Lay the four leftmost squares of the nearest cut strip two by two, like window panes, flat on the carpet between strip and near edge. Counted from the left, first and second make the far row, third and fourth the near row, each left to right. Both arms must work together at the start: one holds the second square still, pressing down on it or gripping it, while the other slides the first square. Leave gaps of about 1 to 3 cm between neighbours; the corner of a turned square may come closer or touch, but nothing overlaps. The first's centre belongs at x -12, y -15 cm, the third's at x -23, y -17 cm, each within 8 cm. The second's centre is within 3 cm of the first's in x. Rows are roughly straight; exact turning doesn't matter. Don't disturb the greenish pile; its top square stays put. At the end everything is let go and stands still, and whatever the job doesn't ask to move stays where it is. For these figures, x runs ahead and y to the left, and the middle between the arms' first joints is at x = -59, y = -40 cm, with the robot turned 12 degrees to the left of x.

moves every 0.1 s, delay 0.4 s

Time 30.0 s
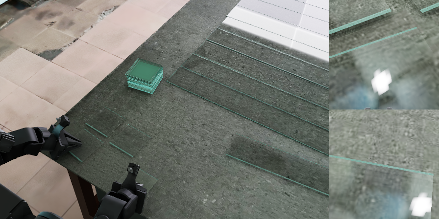C548 R481757406533559574592499460009e472736295 L430757447572558537546500411009e328721392

R494477500501494500500e506499498 L474480515501497501528
R496479502502489500500e516496496 L467480517501496501525
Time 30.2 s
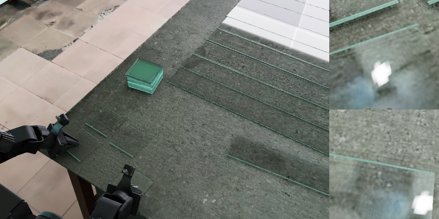C548 R478757405531561573592499461009e470736294 L428756447570562536547499412009e327720392

R501487501502493500500 L474483515502497501514
R508495501501493498500 L474486515501497501527
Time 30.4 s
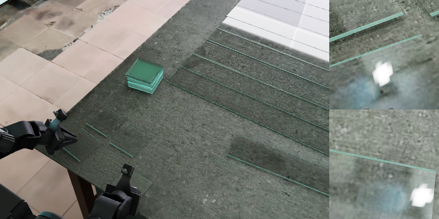C548 R477756403530564571592499462009e470736294 L427751448570561538548499412012e325719393

R502501504500490500500 L471486515501497501525
R506501502500493499500 L471490515502497502513
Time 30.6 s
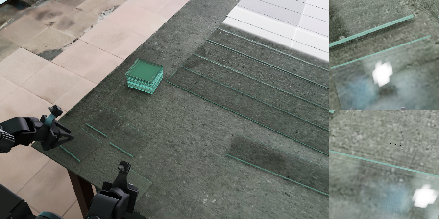C548 R474752404526564573594500467009e471736294 L423748450569561538550499413031e322717393

R505502499499497499500 L475490514501498501527
R502504497 L479491512500498500526
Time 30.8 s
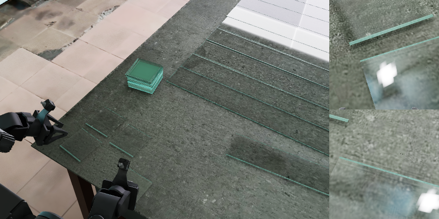C548 R474750405521563575596500472009e474735294 L419745452568561540552499414044e319715393

R502503497 L477492513502498502513
R502502498 L481492512
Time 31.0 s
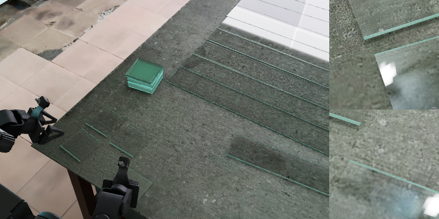C548 R474749406517562576598501478009e477735294 L414743455567561542553500415062e316713392

R502502498 L485493509
R502502497 L486494509501498501513
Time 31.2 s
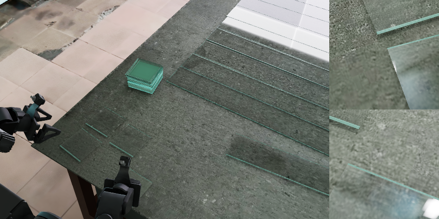C548 R475749406516562577598500479009e478734294 L410742456567562542554499416080e314711392

R502503497 L486495509500498501513e494494499
R501503497 L488495507500499501507
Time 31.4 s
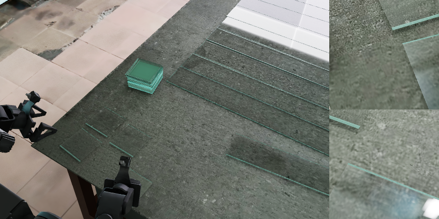C548 R475749406516562577598500479009e478734294 L407742457566562543555500417087e312709392

R501503497 L488494509
R502503497 L487496507
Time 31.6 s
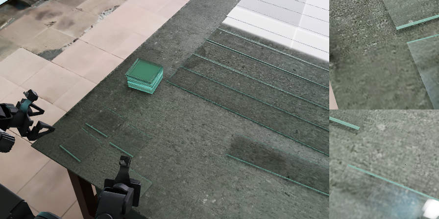C548 R475749407516562577598500479009e478734294 L405741458566562544556500417089e310708392

R502503497 L488497507
R502503497 L491497507
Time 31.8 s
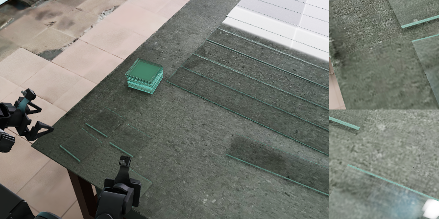C548 R475749407516562577598500479009e478734294 L404740459566561544556500417098e310707392

R502503497 L494498506
R502503497 L494497506
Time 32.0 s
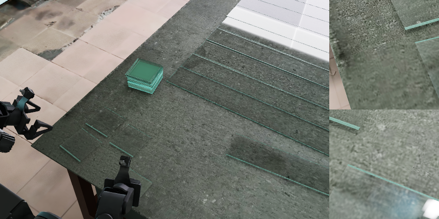C548 R475749407516562577598500479009e478734294 L403739459566561544556499417098e309707391

R501502497 L494497506
R500502499 L494497506
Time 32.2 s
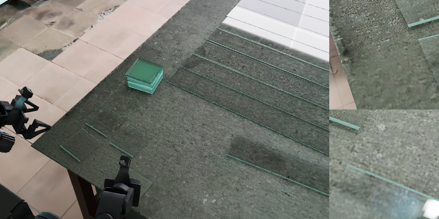C548 R475749407516562577598500479009e478734294 L402739460565561544557500418098e309706391

L494497506
L494497506
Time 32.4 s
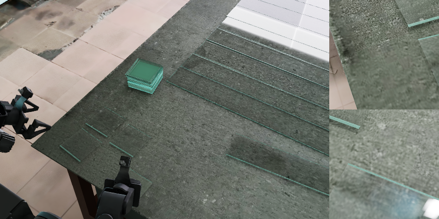C548 R475749406516562577598500480009e479734294 L402739460565561544556500417098e309706391

L494497506
L495498505
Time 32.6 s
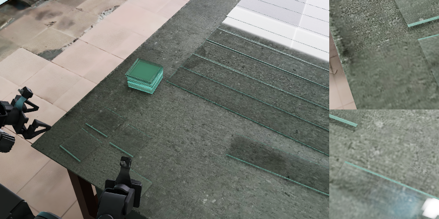C548 R476750406516563576598500480009e479734294 L402739460565561544556500417098e309706391

L497500503
L498501502
L498500502
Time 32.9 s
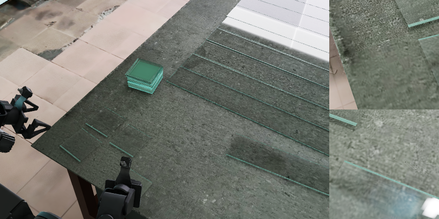C548 R476750406516563576598500480009e479734294 L402739460565561544556500417098e308706392

hold
hold
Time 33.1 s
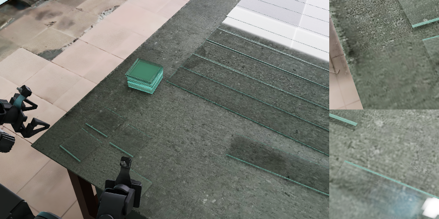C548 R476750406516563576598500480009e479734294 L401738461565562545556500417098e308705392

hold
hold
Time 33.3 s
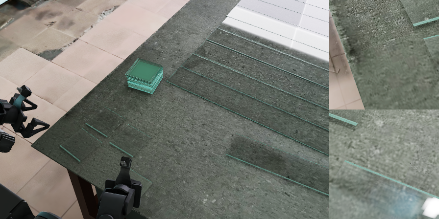C548 R476750406516563576598500480009e479734294 L401739461565562545557500418098e308705392

R496511499500501500500
R492522499500502500500
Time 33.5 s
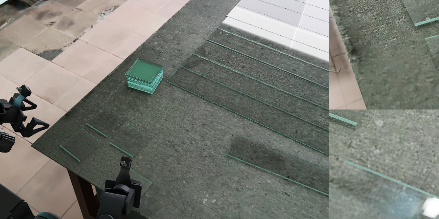C548 R476750406516563576598500480009e479734294 L400738461565562545557500418098e308705392

R491524498
R490519498
R492509502
R492509502
